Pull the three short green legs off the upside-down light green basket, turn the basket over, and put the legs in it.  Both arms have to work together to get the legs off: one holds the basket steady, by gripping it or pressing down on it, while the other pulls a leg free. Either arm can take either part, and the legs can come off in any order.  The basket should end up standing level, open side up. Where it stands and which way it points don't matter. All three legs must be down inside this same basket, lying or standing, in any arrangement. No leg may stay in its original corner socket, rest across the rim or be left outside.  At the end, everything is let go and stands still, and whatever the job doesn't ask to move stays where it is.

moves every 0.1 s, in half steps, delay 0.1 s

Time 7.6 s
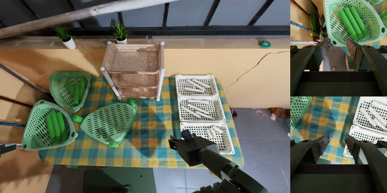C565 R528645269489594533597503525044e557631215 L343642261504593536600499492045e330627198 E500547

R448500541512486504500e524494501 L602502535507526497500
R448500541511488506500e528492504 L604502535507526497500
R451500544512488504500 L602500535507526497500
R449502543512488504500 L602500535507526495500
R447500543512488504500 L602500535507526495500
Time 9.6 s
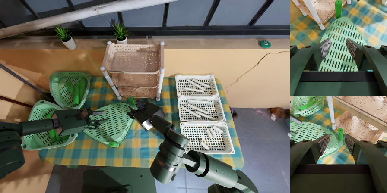C565 R479644308457573554578500562044e572620226 L442651295546582534559500420045e358613214 E500547

hold
hold
hold
R496510512 L501514504
R493520521 L503526508
R487534533 L505540511
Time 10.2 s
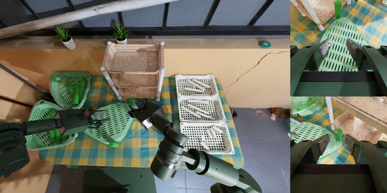C565 R479646310458573554578500562044e573618227 L443653296546582534559500419045e359613214 E500547

R482544544e501484520 L506550513
R478546539e503480525 L505538509
R481544534 L501524504
R485530522 L500514502
R488518514 L500508500
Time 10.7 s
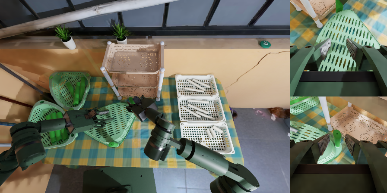C565 R474658320458573554578500562044e571616231 L444662298546582534559500419045e359614213 E500547

R493510507e505488511 L500504500
Re509488509
hold
hold
hold
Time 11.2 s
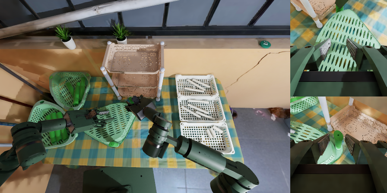C565 R473659320457573554578500562044e570615232 L444662299546582534559500419045e359615212 E500547

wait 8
R500500500500500500495
R500500500500500500495
R500500500500500500495
R500500500500500500490
R500500500500500500490
R500500500500500500490
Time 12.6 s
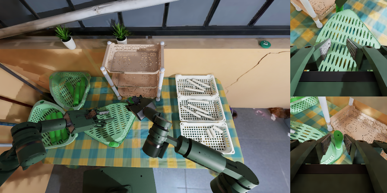C565 R473659320457573554578500562028e570615232 L444662299546582534559500419045e359615212 E500547

R500500500500500500490
R500500500500500500495
R500500500500500500490
R500500500500500500490
R500500500500500500495
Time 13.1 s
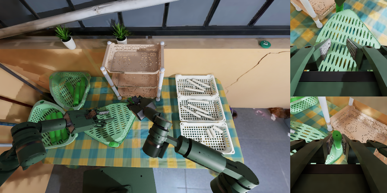C565 R473659321458573554578499562022e570615232 L444662299546582534559500419045e359615212 E500547

R500500500500500500495
R500488500500500500495
R500476500500500500505
R509474495
R518476488
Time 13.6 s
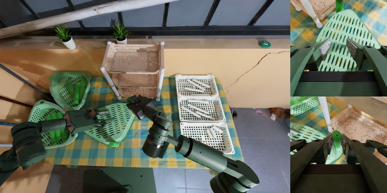C565 R473655320457573554578499562022e573614232 L444662299546582534559500419046e359615212 E500547

R540474471e552480489
R561472454e572476476
R565484431
R558496407
R553500401
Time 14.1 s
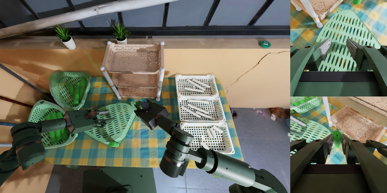C565 R487649304457572554578499562022e587611223 L444662299546582534559500420046e359615212 E500547

R551502400
R543508413
R537512427
R525534455
R513556478e510512447
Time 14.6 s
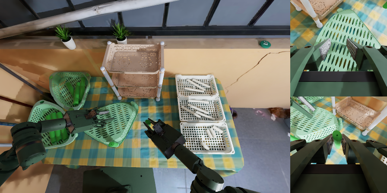C565 R497652284457572554578499562022e600610205 L444662299546582534559500420046e359615212 E500547

R508554487e500516460
R501546494
R500530498
R500518498
R500508500
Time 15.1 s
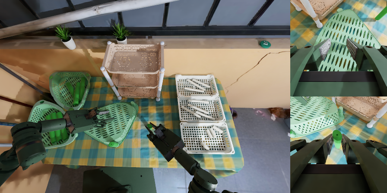C565 R499663282458573554578499562022e601612198 L444662299546582534559500420046e359615212 E500547

hold
hold
hold
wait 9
R500500500500500500533
R500500500500500500533
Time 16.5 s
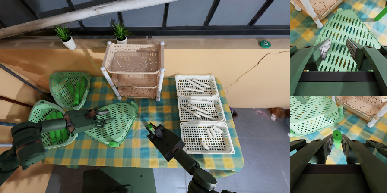C565 R499663282458573554578499562028e601612198 L444662299546582534559500420046e359615212 E500547

R500500500500500500525
R500500500500500500507
hold
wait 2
R500488500
R500474500
